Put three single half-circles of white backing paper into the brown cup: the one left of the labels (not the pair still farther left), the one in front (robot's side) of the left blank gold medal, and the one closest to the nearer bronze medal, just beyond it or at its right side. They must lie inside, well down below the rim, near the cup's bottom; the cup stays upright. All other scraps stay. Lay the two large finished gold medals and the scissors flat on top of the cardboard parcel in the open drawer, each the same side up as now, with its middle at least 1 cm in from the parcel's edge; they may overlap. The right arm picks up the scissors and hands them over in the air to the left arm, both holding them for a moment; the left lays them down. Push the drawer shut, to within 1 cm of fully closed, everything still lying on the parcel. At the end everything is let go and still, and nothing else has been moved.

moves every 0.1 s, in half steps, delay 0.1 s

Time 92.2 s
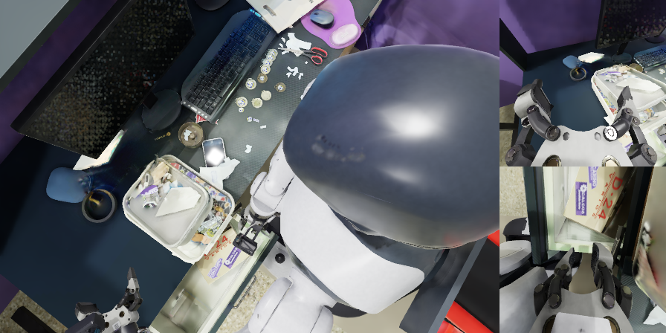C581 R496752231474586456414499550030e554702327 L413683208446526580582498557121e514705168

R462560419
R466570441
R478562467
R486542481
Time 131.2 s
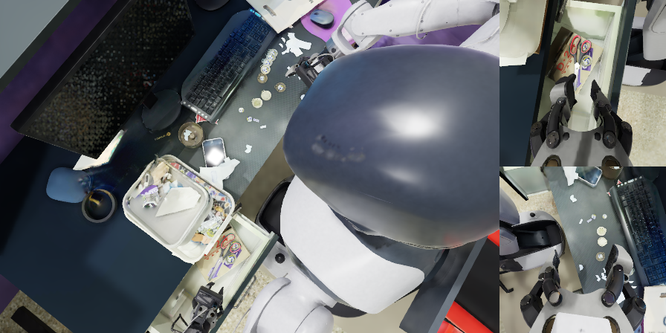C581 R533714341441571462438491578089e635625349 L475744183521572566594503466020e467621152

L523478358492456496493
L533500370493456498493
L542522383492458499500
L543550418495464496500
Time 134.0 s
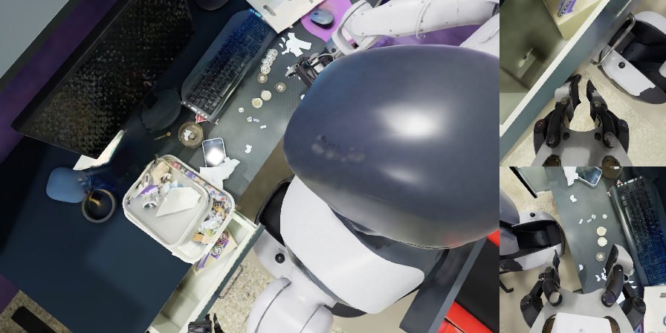C581 R533714341441571462438491578089e635625349 L467765162495577564600498510009e476639141

L422494553
L424494552
L424496552
L437496542
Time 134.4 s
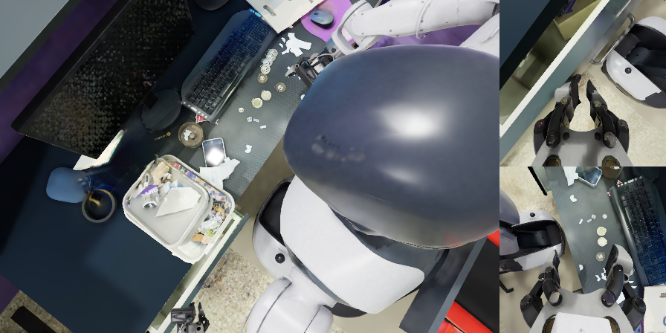C581 R533714341441571462438491578089e635625349 L452765172495577564600498509009e475640141

L452494533
L468496521
L475498516
L483498510
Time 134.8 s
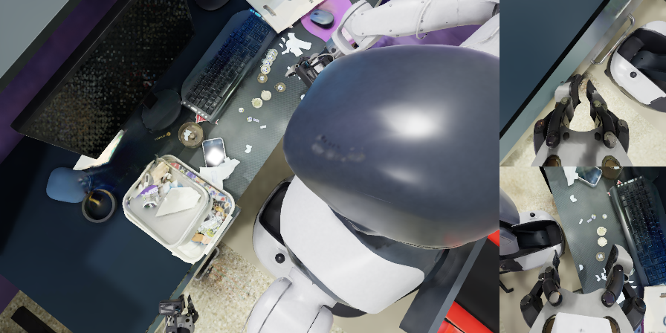C581 R533714341441571462438491578089e635625349 L446765177495577564600499509009e476641141

L490498507
L492498506
L492498506
L491496504
L491496504
L491496504
L491496504
L503486488
L517478470
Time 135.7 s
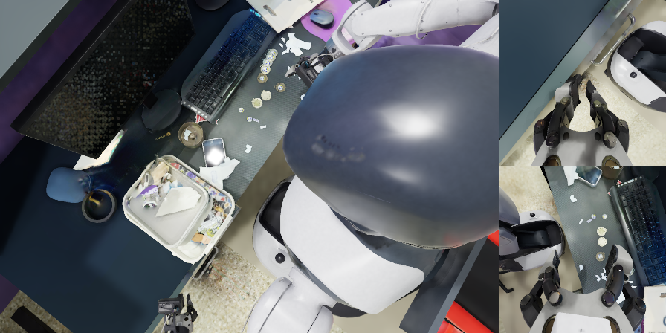C581 R533714341441571462438491578089e635625349 L445764177494576564600499509008e476641141

L536472448
L555474436
L545480446
L534488462
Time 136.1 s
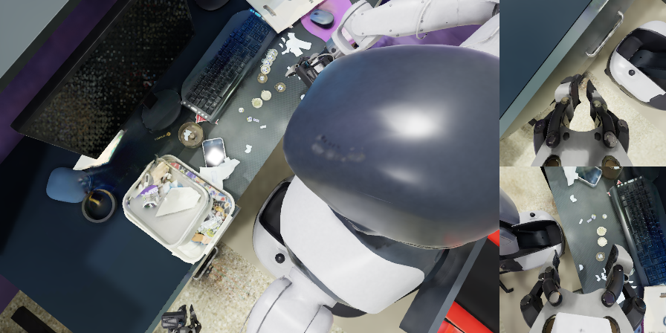C581 R533714341441571462438491578089e635625349 L451758168493576565600501509009e474635142

L518494481
L512500489
L506500495
L506500495
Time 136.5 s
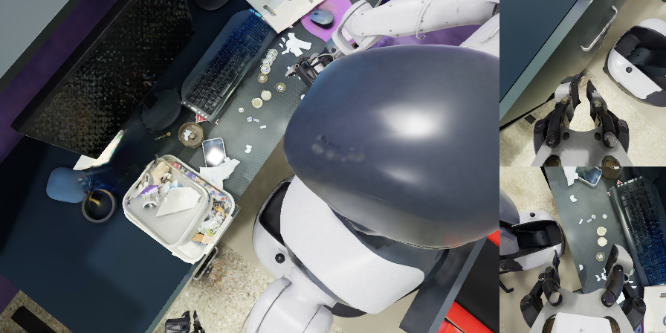C581 R533714341441571462438491578089e635625349 L453757166493576565600501509009e474634143

L506500495
L506502495
L505502496
L502500499
hold
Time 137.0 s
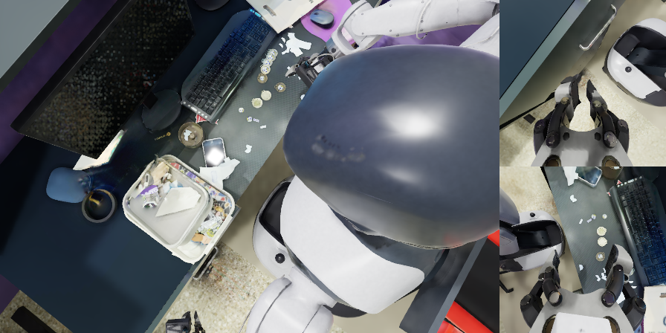C581 R533714341441571462438491578089e635625349 L453757166494576565600500510009e474633143

hold
hold
hold
hold
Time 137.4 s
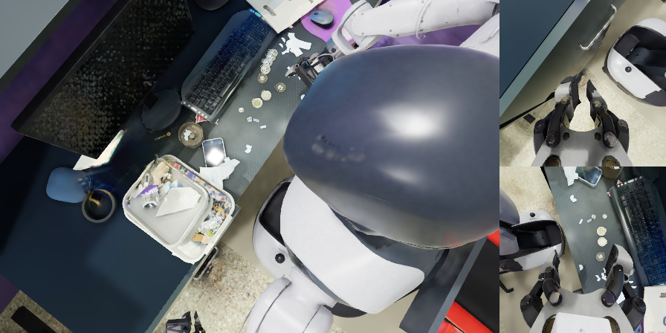C581 R533714341441571462438491578089e635625349 L453757166494576565600500510009e474633143

hold
hold
hold
hold
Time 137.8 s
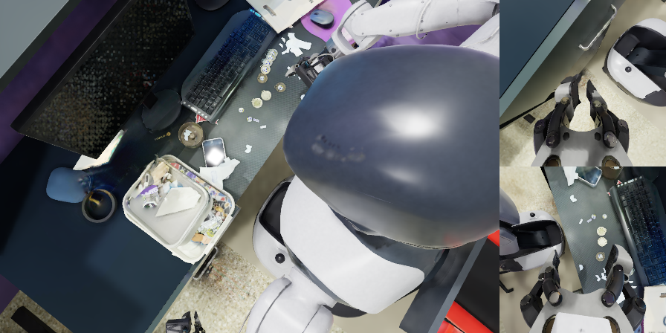C581 R533714341441571462438491578089e635625349 L453757166494576565600500510009e474633143

hold
hold
hold
hold
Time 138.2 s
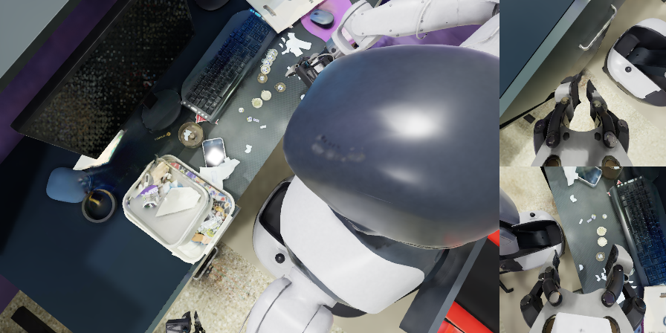C581 R533714341441571462438491578089e635625349 L453757166494576565600500510009e474633143

done
